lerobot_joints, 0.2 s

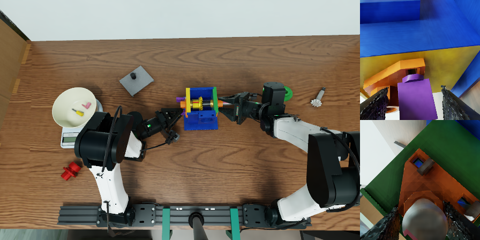R joints 5 104 45 17 -53 92, 382 -91 99, 40 82 -40, -69 -2 -72, 38. L joints -8 124 28 82 52 104, 357 69 67, 50 -85 -15, -2 16 -99, 40. Camera 68 33 799, 34 4 -94, 0 -100 -4
{"right_j1.pos": 4.8, "right_j2.pos": 104.3, "right_j3.pos": 44.7, "right_j4.pos": 17.4, "right_j5.pos": -53.0, "right_j6.pos": 92.1, "right_grip.pos": 42, "left_j1.pos": -8.3, "left_j2.pos": 123.6, "left_j3.pos": 28.4, "left_j4.pos": 82.3, "left_j5.pos": 51.5, "left_j6.pos": 104.2, "left_grip.pos": 43}

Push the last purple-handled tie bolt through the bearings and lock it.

{"right_j1.pos": 4.7, "right_j2.pos": 104.3, "right_j3.pos": 44.7, "right_j4.pos": 17.5, "right_j5.pos": -53.1, "right_j6.pos": 92.1, "right_grip.pos": 50, "left_j1.pos": -8.2, "left_j2.pos": 123.7, "left_j3.pos": 28.8, "left_j4.pos": 82.1, "left_j5.pos": 50.7, "left_j6.pos": 103.7, "left_grip.pos": 54}
